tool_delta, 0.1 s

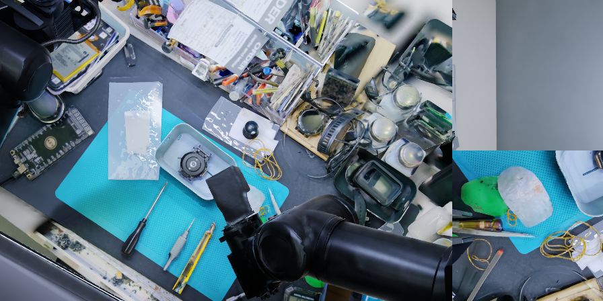R 87 955 4, 26 96 13, 86 -29 42, 22. L -111 780 455, 59 30 75, 79 -2 -61, 107. Camera 1010, 0 99 16, 100 0 0

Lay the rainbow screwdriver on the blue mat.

R499498526500500499501
